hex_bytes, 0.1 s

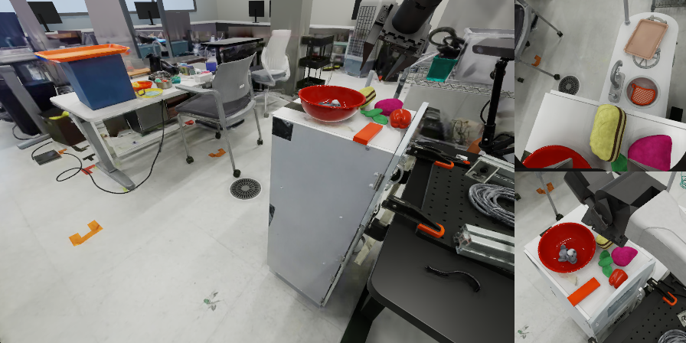R 284 126 541, 3 79 61, 89 26 -38, 62. Camera 226, -1 63 78, 100 1 0

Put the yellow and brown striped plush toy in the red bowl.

81581080E7E67F982427A
